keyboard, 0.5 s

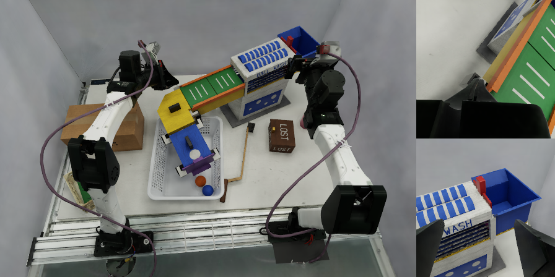R 302 554 621, -2 -14 99, 100 0 2, 82. L -131 679 655, 65 36 67, 74 -48 -46, 0. Camera 932, -1 86 51, 100 1 0

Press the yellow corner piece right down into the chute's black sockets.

L> a2 f18 s3 k3 j1
